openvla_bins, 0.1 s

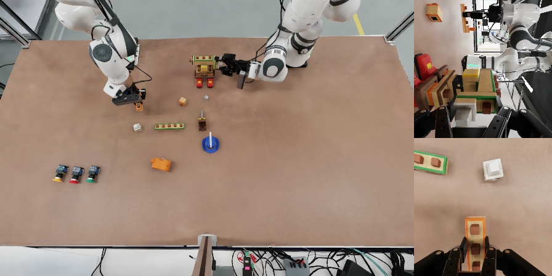R -369 -191 1000, 2 34 94, -98 21 -5, 31. L 45 -390 972, -97 -22 11, -3 -32 -95, 63. Camera 928, -2 -33 -94

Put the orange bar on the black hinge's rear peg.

128 128 129 128 128 128 1 128 128 128 128 128 128 66
